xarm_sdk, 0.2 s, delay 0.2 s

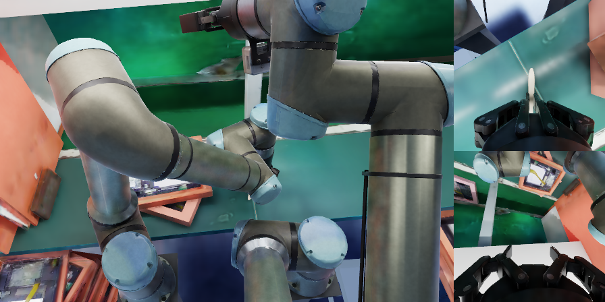R 288 4 603, 75 39 -53, -39 91 13, 88. L 290 -125 18, -1 0 -100, 49 87 0, 11. Camera -260 25 942, 59 -6 -80, -10 -100 0
right.set_servo_cartesian([287.6, 4.1, 603.1, 166.3, 57.0, -168.6])
right.set_gripper_position(850)
left.set_servo_cartesian([290.3, -125.1, 17.7, -179.9, -0.4, 150.6])
left.set_gripper_position(110)

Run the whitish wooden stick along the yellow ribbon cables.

right.set_servo_cartesian([287.7, 4.2, 603.0, 166.3, 57.0, -168.6])
left.set_servo_cartesian([293.0, -98.7, 61.4, -175.6, -4.1, 162.2])
left.set_gripper_position(0)
